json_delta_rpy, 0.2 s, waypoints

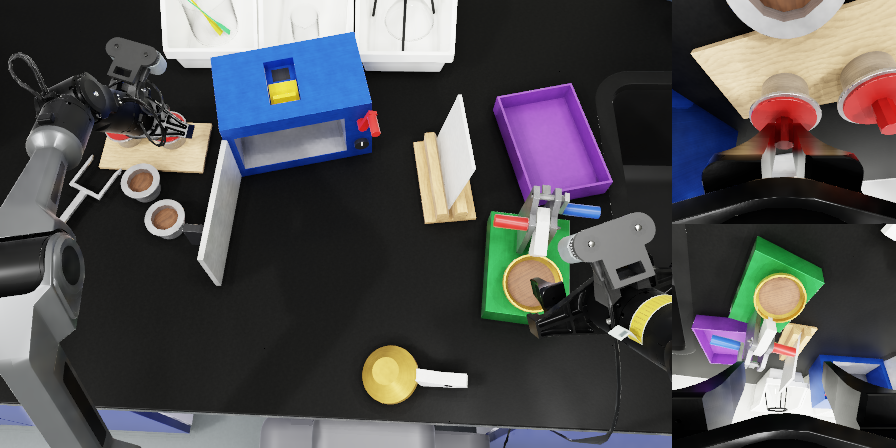R 233 -209 193, 58 22 -79, -36 93 0, 70. L 523 337 61, 48 -15 -86, 31 95 1, 13. Camera 0 3 845, 41 7 -91, 5 -100 -5

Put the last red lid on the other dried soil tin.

{"right": {"position": {"x": -0.1, "y": 0.3, "z": 0.0}, "rotation": {"roll": 0.1, "pitch": 0.1, "yaw": 0.0}, "grip": 0.82}, "left": {"position": {"x": -0.9, "y": 0.2, "z": 0.2}, "rotation": {"roll": -0.4, "pitch": 0.1, "yaw": 0.0}, "grip": 0.45}}
